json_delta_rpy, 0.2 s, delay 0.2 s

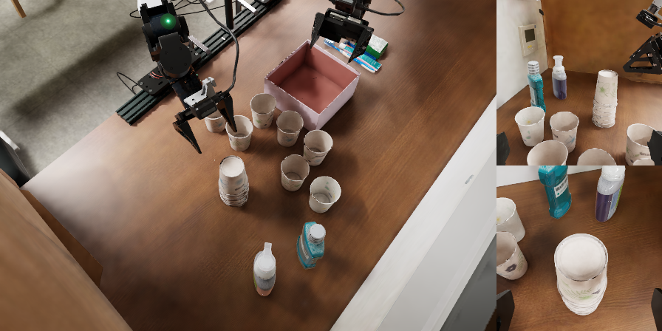R 346 -398 206, 78 -19 -59, -24 -97 0, 86. L 405 -71 250, 24 -97 -1, -97 -24 2, 91. Camera 665 -661 871, -30 35 -89, 76 65 0

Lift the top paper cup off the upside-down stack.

{"right": {"position": {"x": 16.1, "y": -4.9, "z": -11.5}, "rotation": {"roll": -0.2, "pitch": -0.4, "yaw": 0.0}, "grip": 0.85}, "left": {"grip": 0.97}}
